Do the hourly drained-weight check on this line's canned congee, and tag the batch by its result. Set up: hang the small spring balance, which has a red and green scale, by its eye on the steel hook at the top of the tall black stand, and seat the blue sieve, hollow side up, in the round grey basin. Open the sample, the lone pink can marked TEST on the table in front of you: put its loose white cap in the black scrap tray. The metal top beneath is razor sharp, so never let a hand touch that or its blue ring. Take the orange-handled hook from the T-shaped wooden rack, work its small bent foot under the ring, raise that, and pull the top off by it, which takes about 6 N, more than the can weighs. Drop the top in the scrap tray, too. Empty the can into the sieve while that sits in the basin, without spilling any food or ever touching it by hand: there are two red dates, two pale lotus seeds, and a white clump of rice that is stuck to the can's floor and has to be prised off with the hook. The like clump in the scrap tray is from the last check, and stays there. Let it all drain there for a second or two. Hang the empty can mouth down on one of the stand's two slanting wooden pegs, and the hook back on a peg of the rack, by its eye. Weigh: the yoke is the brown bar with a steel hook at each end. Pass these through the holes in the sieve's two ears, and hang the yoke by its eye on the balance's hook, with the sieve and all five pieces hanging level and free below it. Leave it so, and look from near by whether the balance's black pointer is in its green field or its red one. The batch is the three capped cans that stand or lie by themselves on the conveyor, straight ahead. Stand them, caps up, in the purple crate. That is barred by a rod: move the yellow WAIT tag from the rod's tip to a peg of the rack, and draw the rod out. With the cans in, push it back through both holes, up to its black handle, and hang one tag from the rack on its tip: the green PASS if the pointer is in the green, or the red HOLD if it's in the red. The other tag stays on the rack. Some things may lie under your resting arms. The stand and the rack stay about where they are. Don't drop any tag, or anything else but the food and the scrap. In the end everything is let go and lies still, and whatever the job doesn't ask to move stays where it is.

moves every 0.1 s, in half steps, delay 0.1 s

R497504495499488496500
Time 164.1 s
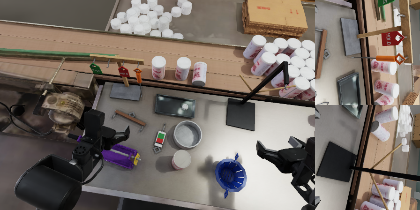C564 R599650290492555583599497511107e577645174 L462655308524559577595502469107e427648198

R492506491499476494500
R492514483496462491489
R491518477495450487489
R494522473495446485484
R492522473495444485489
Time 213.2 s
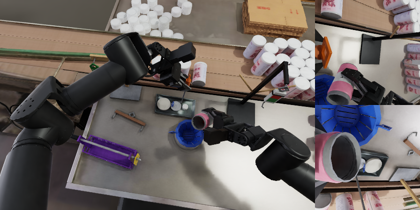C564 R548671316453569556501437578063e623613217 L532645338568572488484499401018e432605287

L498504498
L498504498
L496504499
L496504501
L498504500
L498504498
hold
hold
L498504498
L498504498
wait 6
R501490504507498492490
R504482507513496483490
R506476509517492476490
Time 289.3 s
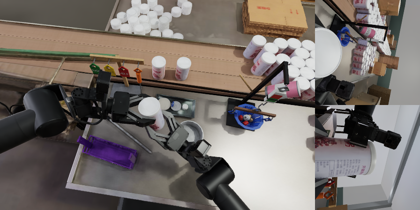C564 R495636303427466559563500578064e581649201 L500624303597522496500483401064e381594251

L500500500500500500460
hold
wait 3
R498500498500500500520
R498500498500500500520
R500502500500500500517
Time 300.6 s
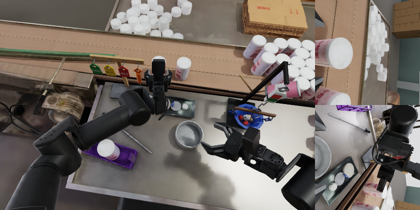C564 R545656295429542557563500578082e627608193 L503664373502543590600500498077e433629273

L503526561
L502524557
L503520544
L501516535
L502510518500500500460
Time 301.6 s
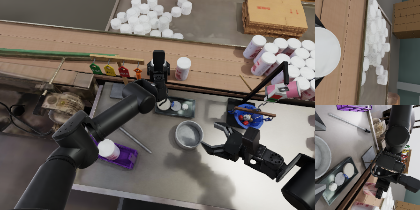C564 R545656295429542557563500578082e627608193 L503670387502543590600500498063e444627277

L500484492
L501466484
L501452484
L499450484
L500468492
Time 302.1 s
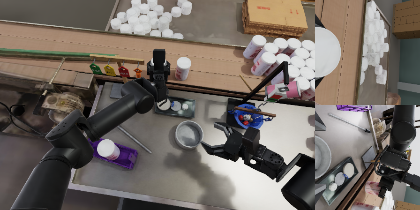C564 R545656295429542557563500578082e627608193 L503664384501543590600500499063e440626277

L502484500
L500494502
L500494502
L500494502
L500494502
L500494502
L500494502
L500494502
L500496502
hold
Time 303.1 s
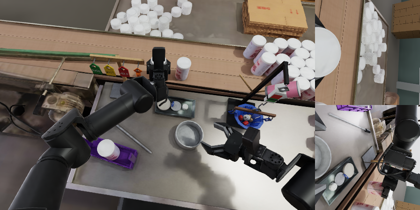C564 R545656295429542557563500578082e627609193 L503661383502543590600500498063e438626277

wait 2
R496502521500506500500 L500494473
R495502542500512500500 L501486447
R488500570500518500500 L506482405
R487502591500524500500 L507478378
R481500610502530502500 L505476362498508498490
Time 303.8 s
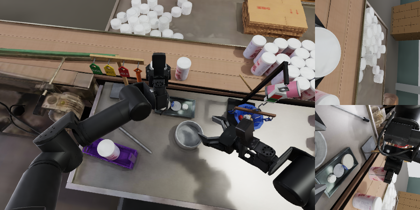C564 R544657306436543564571500570082e621618198 L503657370500542591600500500063e430628273

R479502623502534502500 L501474359498514500490e437530442
R476500626502534502500e407582583 L475474372500532500490e396504434
R476500628502534502500e400570587 L453476385500546498490
R476500626501534504500 L427478415500552502490
R478504625500534502500 L429482433498560502490
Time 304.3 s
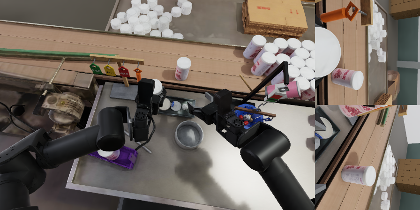C564 R540659337460542581590499544082e601637217 L497649339525542587596499473063e405624259

R479504615500530502500 L420484450500558502490
R479504601500526502500 L419488454500556502490
R486502577500520500500 L418498452500558502490
R487500556500514500500 L417502454500558502490
R496500531500508500500 L413512457499556504490
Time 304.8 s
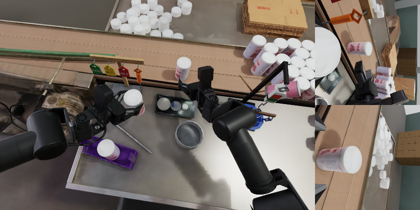C564 R536661362480542589598500522082e581641236 L480645324570541559565499424063e378595243

R496500509 L413520457499556504490
R502500502 L415526457500556502490
Re515492505 L415530457500554502490
Re518490506 L416536459498554502490
L420536460498556500490
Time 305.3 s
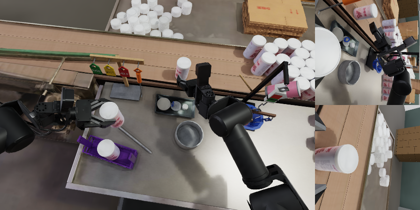C564 R535661364482542589598500520082e579640239 L458649309590542508509500400063e376587239

L427534462500552500490
L432528469500548500490
L448520478500536500490
L465514489502524500490
Re513492503 L483506496502512498490e509528502
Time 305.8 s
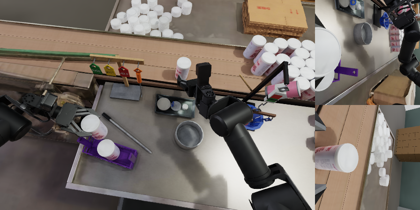C564 R535661364482542589598500520082e581639239 L442656300586543471468500405063e379597243

Re513492503 L497502503e503518497
hold
L500504498
hold
hold
